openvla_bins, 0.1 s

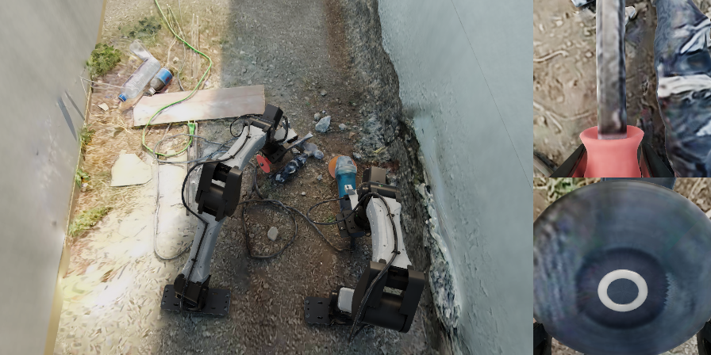R 272 155 929, 6 47 88, 99 -17 2, 90. L 38 -79 1122, 29 27 92, 61 68 -40, 31. Camera 1001, 1 -48 -88

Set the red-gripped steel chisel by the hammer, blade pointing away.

114 116 135 129 133 139 175 126 128 128 126 119 117 0
